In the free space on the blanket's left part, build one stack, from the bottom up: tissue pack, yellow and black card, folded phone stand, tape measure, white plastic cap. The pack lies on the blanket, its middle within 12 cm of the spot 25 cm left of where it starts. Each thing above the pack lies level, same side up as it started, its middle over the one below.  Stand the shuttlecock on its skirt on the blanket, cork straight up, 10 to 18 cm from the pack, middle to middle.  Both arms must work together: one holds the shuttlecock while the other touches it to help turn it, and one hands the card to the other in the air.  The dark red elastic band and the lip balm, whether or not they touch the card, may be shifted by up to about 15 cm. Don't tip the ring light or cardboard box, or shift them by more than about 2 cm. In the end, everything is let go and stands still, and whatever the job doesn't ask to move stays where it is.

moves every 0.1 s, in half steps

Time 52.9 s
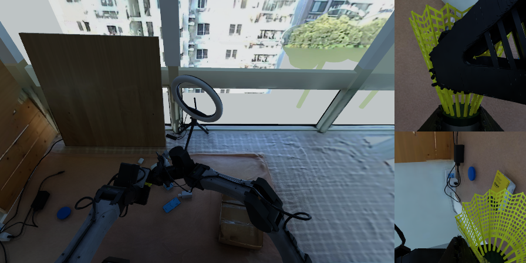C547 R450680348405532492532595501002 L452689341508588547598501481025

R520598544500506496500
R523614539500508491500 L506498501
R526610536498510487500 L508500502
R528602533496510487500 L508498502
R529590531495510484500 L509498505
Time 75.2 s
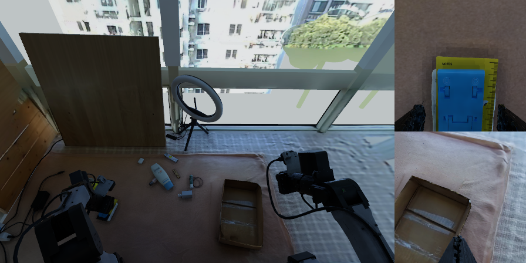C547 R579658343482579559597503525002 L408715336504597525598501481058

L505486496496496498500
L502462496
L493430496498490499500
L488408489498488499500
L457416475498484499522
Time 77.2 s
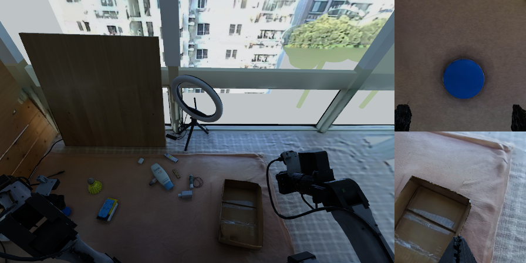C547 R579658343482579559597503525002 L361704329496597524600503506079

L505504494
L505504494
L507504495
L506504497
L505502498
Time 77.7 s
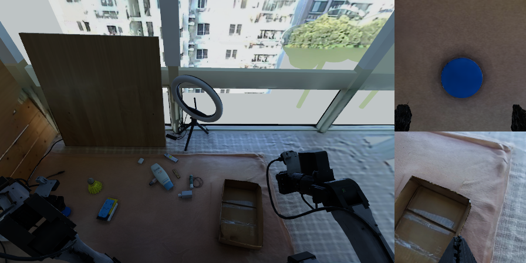C547 R579658343482579559597503525002 L361704329498597525600501505079

hold
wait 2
L502518501
L502536505
L502558510
L501578512
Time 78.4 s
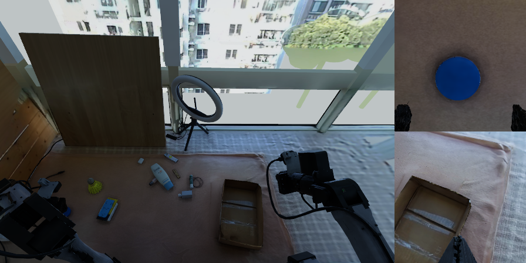C547 R579658343482579559597503525002 L362709328500597524600499504079

L497574514
L493564514502498505500
L490546515503498508500
L490538515503498508500
L494534512503498506500
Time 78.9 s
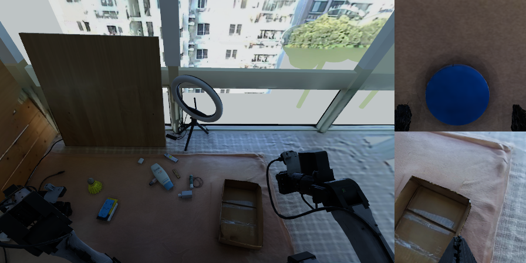C547 R579658343482579559597503525002 L362719328501597524600498504079

L496534512502498505500
L498526508
L500518509
L500512509
L501512507
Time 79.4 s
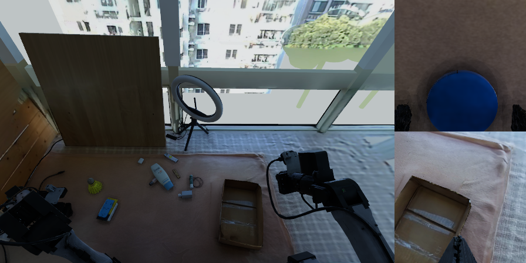C547 R579658343482579559597503525002 L361722329500597524600499504079

L503512506
L504512505
L503510504
L498504504
L497502501
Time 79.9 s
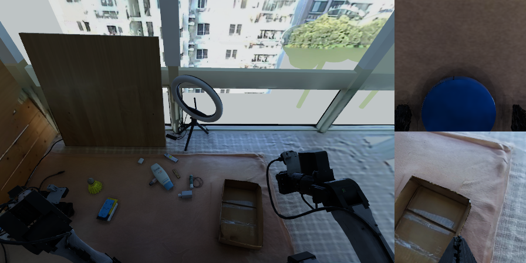C547 R579658343482579559597503525002 L362723330499597525600500505079

hold
hold
hold
hold
hold
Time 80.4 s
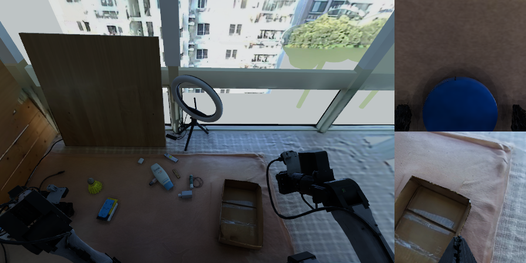C547 R579658343482579559597503525002 L361723330498597525600500505079

L501500498500500500469
L500500500500500500469
L500500500500500500485
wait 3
L500478500500500500506
L499458502
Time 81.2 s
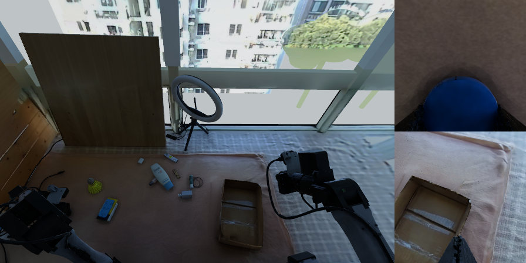C547 R579658343482579559597503525002 L362723330499597524600500505053

L499420502
L501384503
L521366507
L548362507503500506500
L598392506
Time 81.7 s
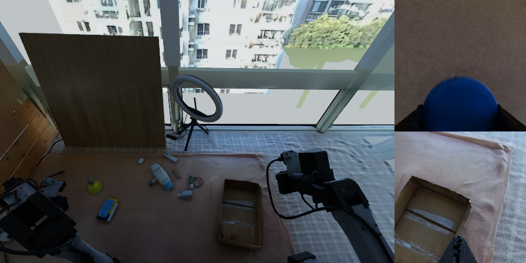C547 R579658343482579559597503525002 L364711331499597524600500505053

L632424506
L663460500
L666476501499494497500
L643480503500492500500
L620480509504488505500
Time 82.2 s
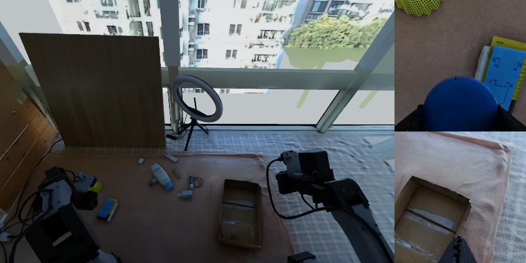C547 R579658343482579559597503525002 L399705333502598522600498499053

L582492507506486505500
L558502506506486505500
L523514508508486506500
L499520511510488507500
L488518514511492508500
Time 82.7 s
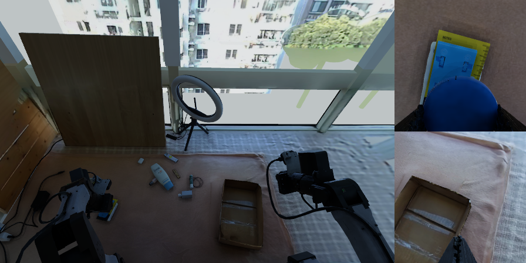C547 R579658343482579559597503525002 L410710332502598519600497504053

L484516517511496508500
L484520517510498507500
L486524513508498506500
L488518510506498505500
L488504510506498505500
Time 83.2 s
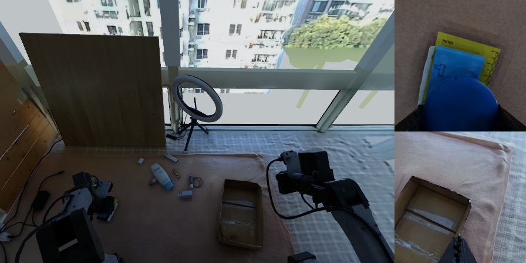C547 R579658343482579559597503525002 L410715333501598521600498505053

L487494511508498506500
L488492510506498505500
L489494508504498505500
L492494507504498505500
L493494505
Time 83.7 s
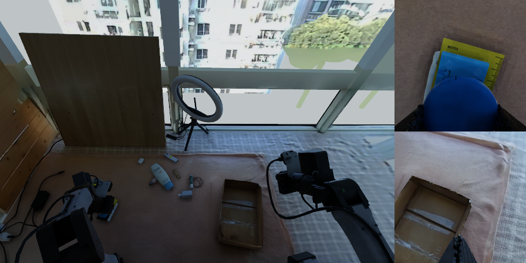C547 R579658343482579559597503525002 L409715334499597523600500505053

L494494503
L496494503
L499496502
L499496502
L500496500
L500496500
L500496500
L500494500
L500496500
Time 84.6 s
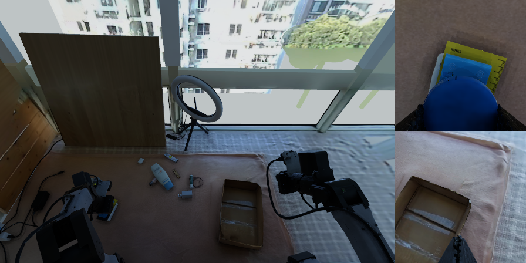C547 R579658343482579559597503525002 L409715334498597524600501505053

hold
hold
hold
hold
L500500500498500499522
L500500500500500500522
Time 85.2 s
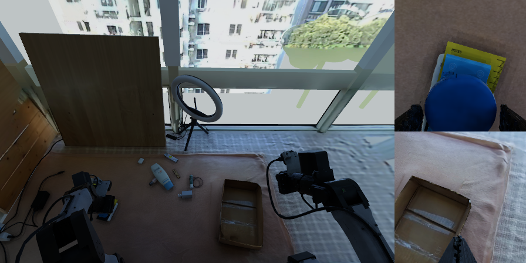C547 R579658343482579559597503525002 L409715334498597524600501505067

L500500500500500500513
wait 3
L500478500500506500500
L500456500500510500500
L505428512500520500475
L507404526500530500475
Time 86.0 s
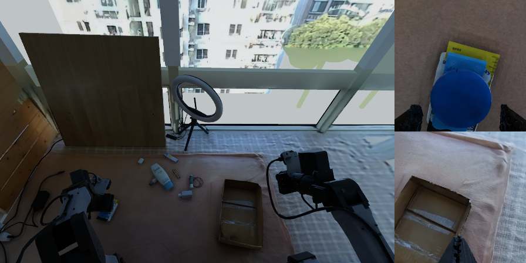C547 R579658343482579559597503525002 L408709335497597525600502503056

L523422559501538498488
L544450584497542496500
L566488616493548492500
L571510636489548492500
L570512652490548493500
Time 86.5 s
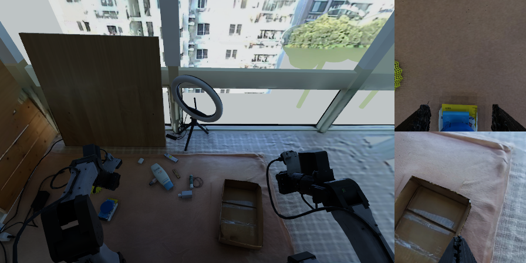C547 R579658343482579559597503525002 L415700358502597525597504478050

L570506659495548493500
L567504652497548494500
L566510641494548495500
L560522610490542493500
L555530585488538494500
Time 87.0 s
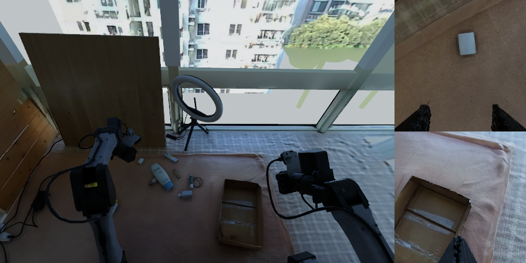C547 R579658343482579559597503525002 L425699392507596528588507454050

L543544547486532493500
L534550529486528493500
L527546505486522493500
L522534498489516494500
L520526492490512493500
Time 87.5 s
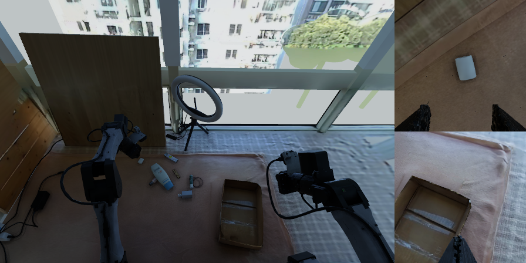C547 R579658343482579559597503525002 L428703398510597524584505445050

L520520497492510494500
L520520497492510494500
L519520499495510493500
L517522498494508495500
L511518497496506495500
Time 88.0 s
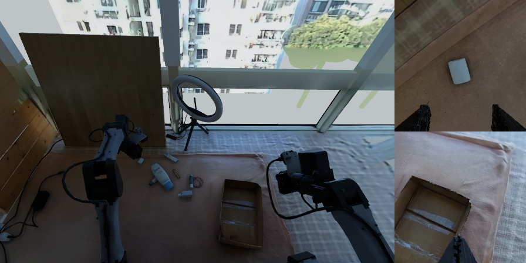C547 R579658343482579559597503525002 L430704398512597522582502443050

L506510497
hold
hold
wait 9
L499508506500490500500
L499520511500480500500
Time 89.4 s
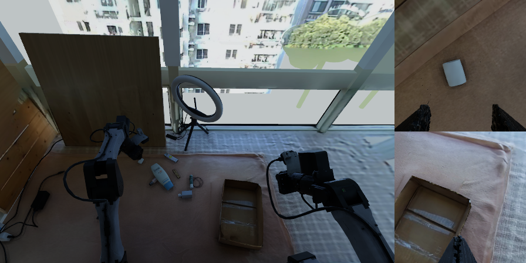C547 R579658343482579559597503525002 L431706398514597520581500442050

L501538516500464500500
L501554523499452502500
L498560526501452503500
L493560530503456504500
L488564523502468505500
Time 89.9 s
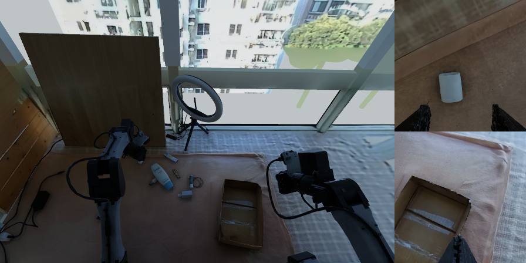C547 R579658343482579559597503525002 L433713399511597522591498460050

L484564517500478504500
L486560513500484504500
L488558510500488504500
L488546510499490506500
L487536507499492506500
